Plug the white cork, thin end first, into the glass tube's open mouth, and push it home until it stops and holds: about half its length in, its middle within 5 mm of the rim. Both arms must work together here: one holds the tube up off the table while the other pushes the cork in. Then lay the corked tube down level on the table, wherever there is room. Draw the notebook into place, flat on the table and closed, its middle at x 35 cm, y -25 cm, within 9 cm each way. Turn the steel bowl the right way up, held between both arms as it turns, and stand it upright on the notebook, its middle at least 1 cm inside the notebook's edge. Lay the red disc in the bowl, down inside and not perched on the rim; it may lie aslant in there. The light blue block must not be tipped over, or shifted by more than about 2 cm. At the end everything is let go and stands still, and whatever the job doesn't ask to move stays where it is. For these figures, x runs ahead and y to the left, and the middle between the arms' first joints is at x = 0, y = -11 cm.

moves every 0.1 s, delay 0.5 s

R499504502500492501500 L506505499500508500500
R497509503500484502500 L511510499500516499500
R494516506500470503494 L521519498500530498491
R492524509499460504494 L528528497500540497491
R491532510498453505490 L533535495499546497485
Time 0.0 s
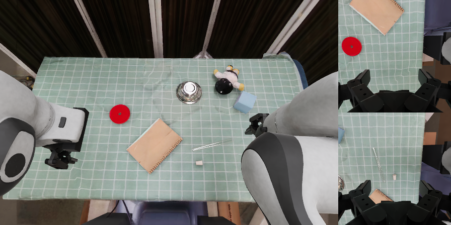C569 R558626274498600497496497400085e555540158 L435628278500600497496497400085e430540162

R492536511497450504495 L534539494498549497493
R493538512496449503492 L534540495497550498487
R493537512495448502500 L533540496497551498493
R494536512495448502492 L532540497496551499487
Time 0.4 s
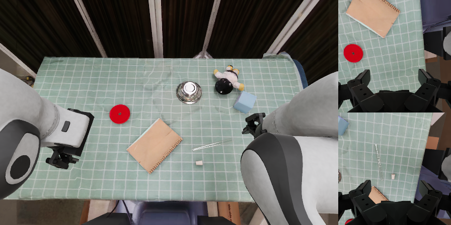C569 R557627275497600498514498401082e557540159 L439629279500600498477498403080e429540163

R494534514495447501495 L532540497496551500494
R495532515495447500492 L531540498496551500488
R495532516494447500500 L531540498496552501494
R496532516494448499492 L530540498496552501489
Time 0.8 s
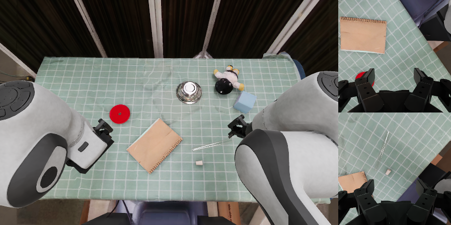C569 R553635277493600494561499421073e562537166 L449637277503600498433500425066e423539166

R496533517494448498495 L530540498496552502495
R497533517494448497492 L529539498496552502500
R497533516494447497500 L530539499496552503500
R497533516494447496492 L529537501496550503500
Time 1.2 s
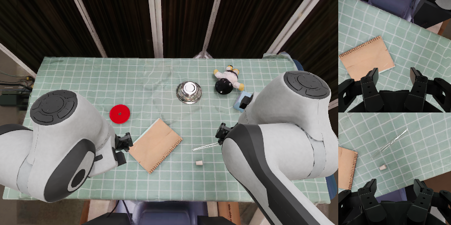C569 R551644279495599488593500464065e565535177 L460646275503600494405501469053e421536175

R498534515494447496495 L529536503496549504500
R498534515495447495492 L524531504497541504500
R498534514495447495500 L520526505497533504500
R498534513496448494500 L512519506498521503500
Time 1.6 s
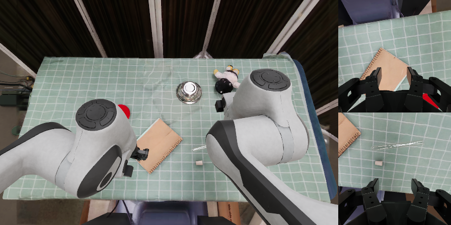C569 R548652282503598483599500517056e563533189 L470656273499600491402501522046e423534187

R498534511496448494500 L505512506499512503500
R498535509497447494500 L501508505500507502500
R497536506497447494500 L499505504500504502500
R497536503497448494500 L499505504500503502500
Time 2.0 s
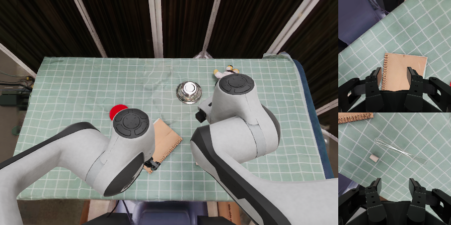C569 R546661285515597484576499565048e559533198 L478664272494599490423501563046e428533197

R497536501498449494500 L499505503500503502500
R498536500498462495500 L499505503500503502500
R498537498498476497500 L499505503500503502500
R500528498498487498500 L499505503500503502500
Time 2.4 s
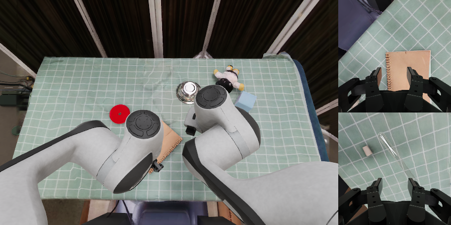C569 R546669290527596493531498595046e555534206 L481667272492599490431501572046e432533201

R501520500498493499500 L499505503500503502500
R503512501499496499500 L500505503
R503507502500497499500 L501505502
R503505503500497499500 L501504502
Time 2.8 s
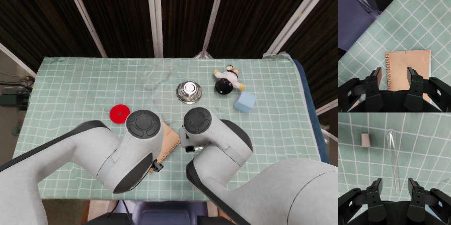C569 R545677291533594506489498599046e553535210 L481667272491599490431501572046e432533201

R503505503 L501502501
R503505503
R503505503
R503505503
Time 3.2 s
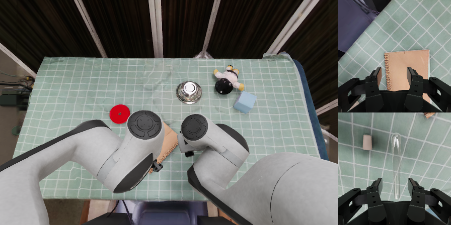C569 R544682290533594507480500598046e551536215 L480667272490599491432500574046e432533201

R503505503
R503505502
R503503502
R502502502
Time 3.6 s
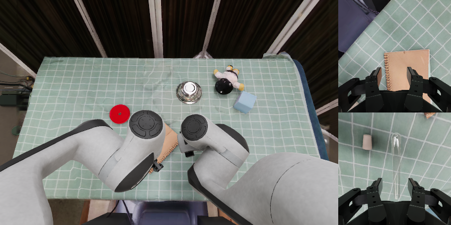C569 R544682290533594507479500598046e551536215 L480668273490599491433500574046e433533202

R501500502
R501499502
R501499502
hold
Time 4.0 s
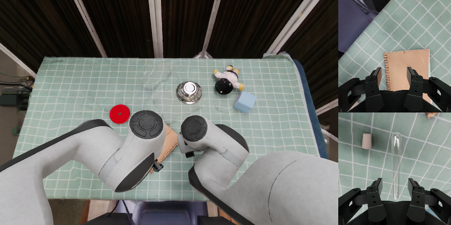C569 R544683290533594508478500597046e550536216 L480668273490599491433500574046e433533202

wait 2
R505511502
R508520503
R507521502
R507524502500501500500
R505522503
R504520503
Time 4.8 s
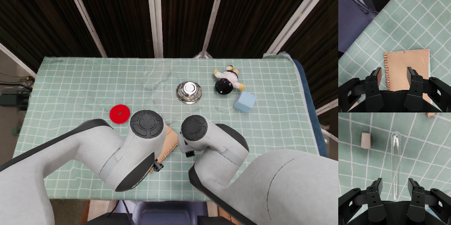C569 R545684291533594508477500597046e550536217 L480668273489599491433500574046e433533203

R503517503
R502514503
R500509502
R500507502
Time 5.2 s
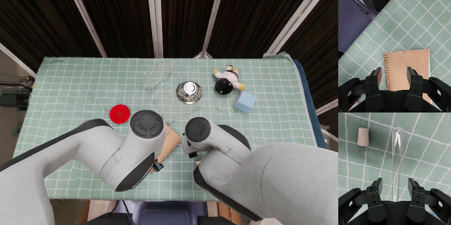C569 R547688291533594508475501597046e549538221 L480668273489599491433500574046e433533203

R500507502
R501508502
R502509502
R501507502
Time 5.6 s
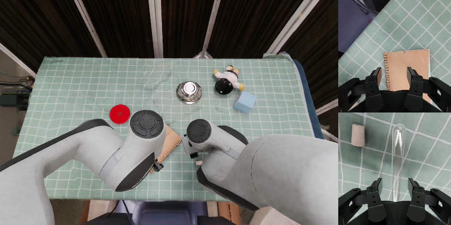C569 R549694291533594508475501597046e547541227 L480668273489599491433500574046e433533203

R500505502
R498502502
R498501502
R498500501
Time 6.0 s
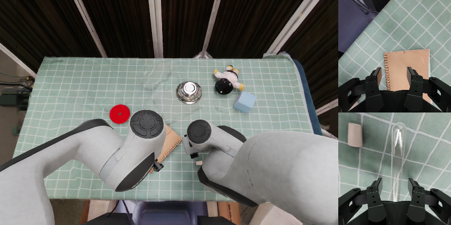C569 R550697292533594508475501597046e546542229 L480668273489599491433500574046e433533203

R498500501
R498500501
R498500501
R498500501
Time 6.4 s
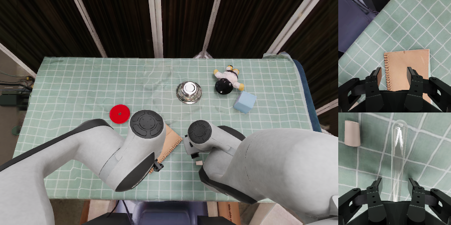C569 R550698292533594507475501597046e546543231 L480668273489599491433500574046e433533203

R498500501
hold
hold
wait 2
R499500499500499500464
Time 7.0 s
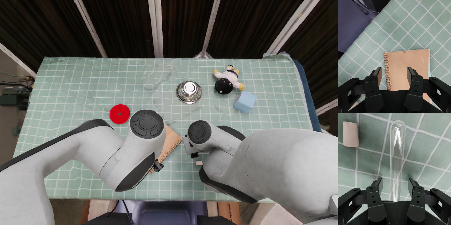C569 R550698292533594508476500597046e546543231 L480668273489599491433500574046e433533203

R499500499500499500464
R499500499500499500460
R499500499500500500470
R499500499499500500481
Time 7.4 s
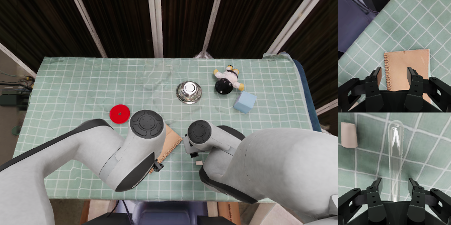C569 R550698292533594508477500597046e546543231 L480668273489599491433500574046e433533203

R499500499499500500481
R499500499499500500481
hold
R499490499
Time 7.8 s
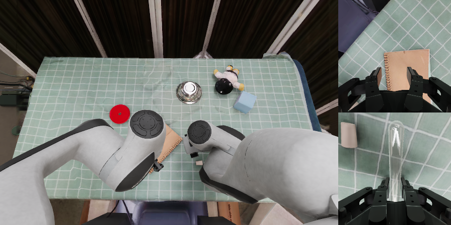C569 R550698292533594508476500597019e545543231 L480668273489599491433500574046e433533203

R499479499
R500472498500514500490
R502465497499527500490
R502462496500538500490
R502462495500545501490
R503464494500549501490
R504466493500551501490
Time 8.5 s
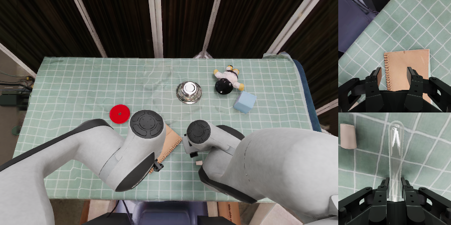C569 R549698293533594509476499597019e545543231 L480668273489599491433500574046e433533203

R505468493499552501490
R506470493499553501490
R507471494499553502490
R509472495500553502490
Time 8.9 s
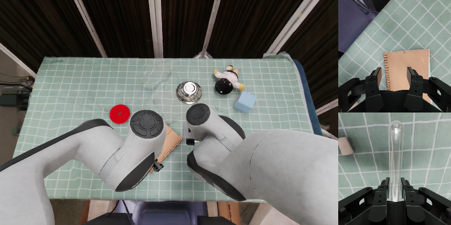C569 R550689293535594495516499599019e547540226 L480668273489599491433500574046e433533203

R511474495500553503490
R512475495499553503490
R513477495499553503490
R513479496499552503490
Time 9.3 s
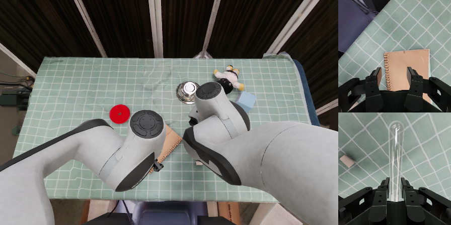C569 R552683293530594481559498581019e548539224 L480668273489599491433500574046e433533203

R513481497500552504490 L511500500500503500500
R512483497500553504490 L522501501500507500500
R512485497500553504490 L542502501500513500500
R512486497500553505490 L558504502499519500500
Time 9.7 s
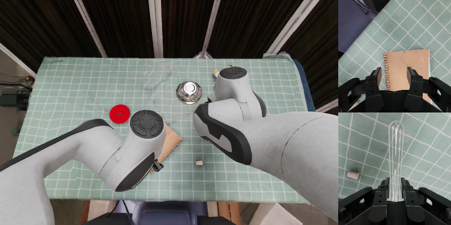C569 R557678294516594469593497538019e551539224 L480668273489599491433500574046e433533203

R511486498500552505490 L572507503499524501500
R511487499501552505490 L579510503498526501500
R510488500502551504490 L582514504497527501500
R509489500503549504490 L582516505497527502500
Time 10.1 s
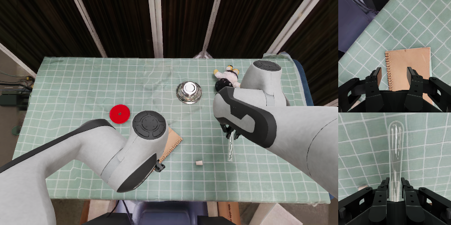C569 R564675296496594467597496477019e555539224 L483667273490599492435500576046e434533203

R507490497503537504490 L580523506497527502500
R506490495502526505490 L578529507497527502500
R499490494502515505490 L567541507497526501500
R493490495502508505490 L556550506497524501500
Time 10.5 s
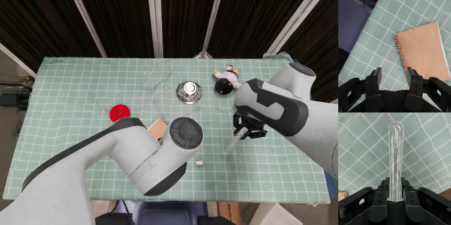C569 R572674297480594474571496430019e559539224 L503666272489599496453498588046e441534207

R489490495503505505490 L538551506497517501500
R487490495503503505490 L524547506498510500500
R487490495503503505490 L514532505498506499500
R487490495503502505490 L509517504499504499500
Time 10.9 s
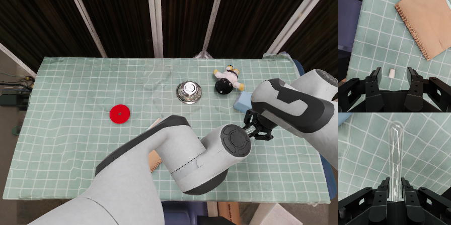C569 R578674298474595483543496410019e561538223 L523669271487599499475498597046e454538214

R487491495503502505490 L507506504499503498500
R487491495503502505490 L506501504499503498500e498502507
R487491494503502505490 L506500503499503498500
R487491494503502505490 L505501502499502498500
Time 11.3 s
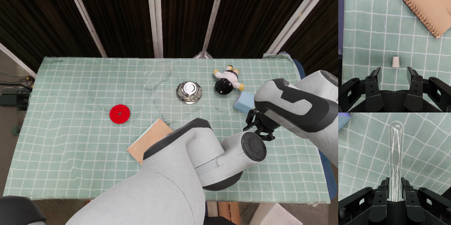C569 R579674298472595484538496408019e561538223 L536683272485599500493499600046e467546223

R488491494503502504490 L504502501
R488491494503502504490 L503502501
R487491494503502505490 L503502501
R487491494503502505490 L503502501
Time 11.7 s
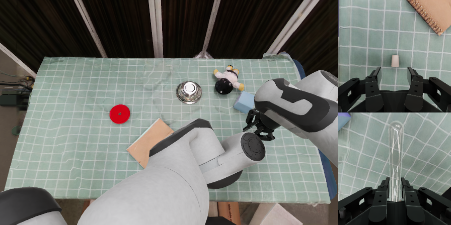C569 R579674298472595484538496408019e561538223 L537686272484599500494499600046e469548225

R487491494503502505490 L503502501
R487491494502502505490 L503502501
R487491494502502505490 L503502501
R487491494502502505490 L502503502
R487491494502502505490 L502503501
R487491494502502505490 L502503501
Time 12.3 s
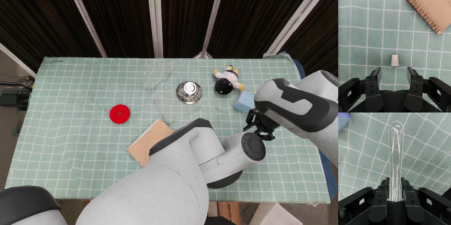C569 R579674299472595485538496407019e561538223 L537686272485599500495499600046e469548226

R489491493502501504490 L502503500
R491492494502500503490 L502503500
R493494495 L501503500
R495497497 L501503500
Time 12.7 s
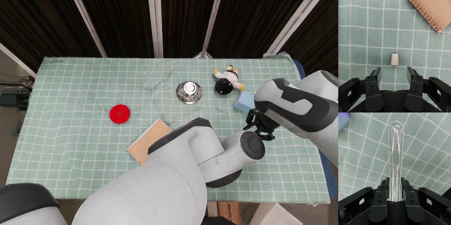C569 R579674299472595485537496407019e561538222 L537685273486599499495500600046e468547226

R497499499 L501503500
R498500500 L501503500
R498500500 L501502500
R498500500 L501502500
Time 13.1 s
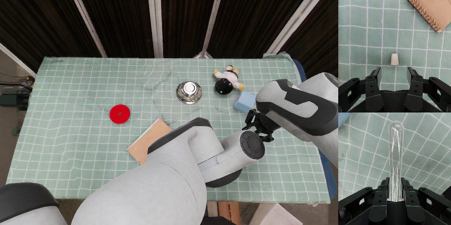C569 R577672298469594487536498407019e562538220 L537685273486599499495500600046e468547226

R498500500
R498500500
R498500500
R498500500
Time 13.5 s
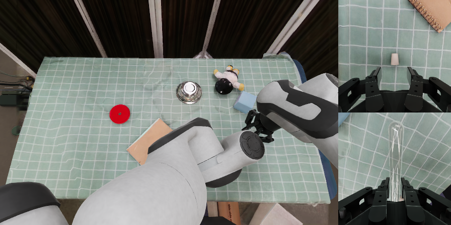C569 R576671297469594487536499407019e562537219 L537686273486599499496500600046e468548227

L500509500500501500500
L499518500500502500500
L499518500
L498520500
L497518501e501509517
L497516502e498508517
L498513502500499500500
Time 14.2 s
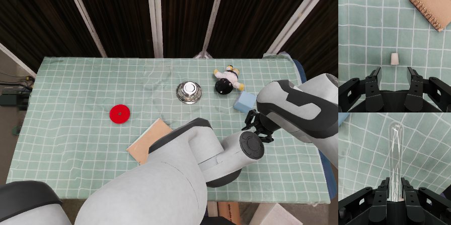C569 R576671297469594487535499406019e562537219 L538687273486599499496500600046e469548227

L498510502
L499509501
L500509499
L500509499e497506512
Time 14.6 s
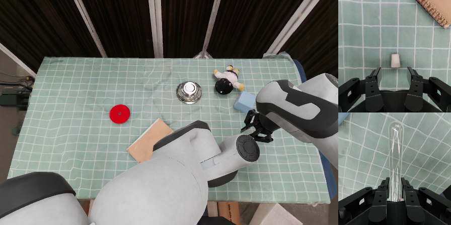C569 R576671297468594487536500407019e562537219 L537692272486599499499500600046e471551229

L500507499e495505513
L500505500
L499503501
hold
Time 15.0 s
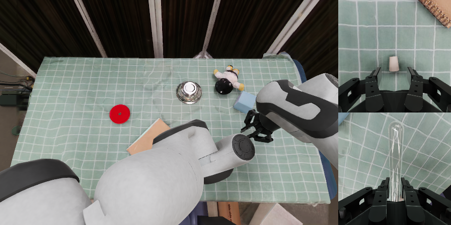C569 R576671297468594487536500407019e562537219 L537696273486599499500501600046e471553234

hold
hold
hold
hold
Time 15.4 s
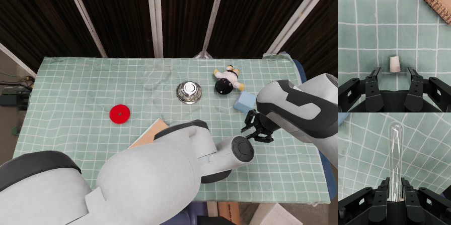C569 R576671297468594487536500407019e562537219 L537698273486599499500501600046e470554236

hold
hold
L499500499500500501464
L499500499500500500464
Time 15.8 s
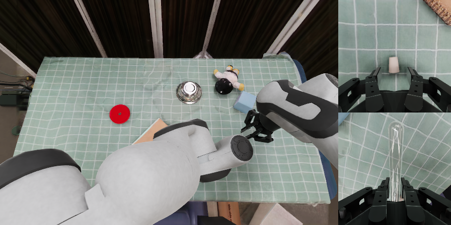C569 R576671297468594487536500407019e562537219 L537699273486599499500501600046e470554237

L499500499500500500460
L499500500500501500471
L499500500500501500482e495501506
L499500499500500500482e494501508
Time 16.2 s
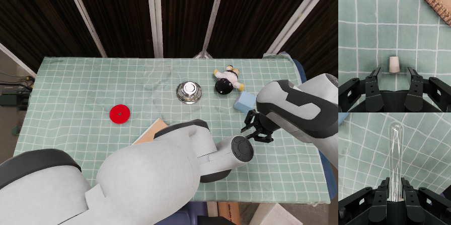C569 R576671297468594487536500407019e562537219 L537699273486599499498500600045e470554237

L499500499499500500482
L498500499
L497490500
L498481499
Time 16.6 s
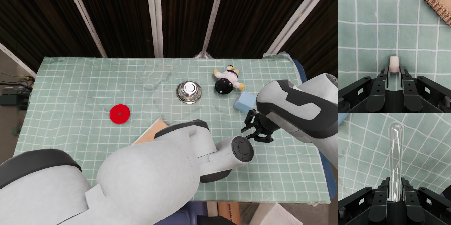C569 R576671297468594487536500407019e562537219 L537699273486599500498500600018e470554237

L497471499500491502490
L496462499500480502490e484482486
L494457497500467502490e483479481
L492455496499458502490
